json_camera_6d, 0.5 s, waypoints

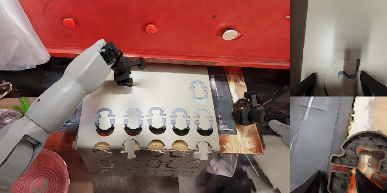R 428 76 839, -19 -5 98, 97 -19 17, 49. L -72 -80 835, 31 38 87, 11 90 -43, 64. Camera 769, 7 -44 -89
{"right": {"position": [0.428, 0.076, 0.839], "rotation": [-0.176, -0.981, -0.085, 0.967, -0.188, 0.175], "gripper": 0.049}, "left": {"position": [-0.072, -0.080, 0.835], "rotation": [0.944, -0.229, -0.240, 0.109, 0.898, -0.427], "gripper": 0.064}}

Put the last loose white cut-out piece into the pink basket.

{"right": {"position": [0.427, 0.074, 0.837], "rotation": [-0.177, -0.980, -0.087, 0.967, -0.190, 0.172], "gripper": 0.051}, "left": {"position": [-0.071, -0.085, 0.829], "rotation": [0.946, -0.221, -0.237, 0.108, 0.904, -0.413], "gripper": 0.038}}
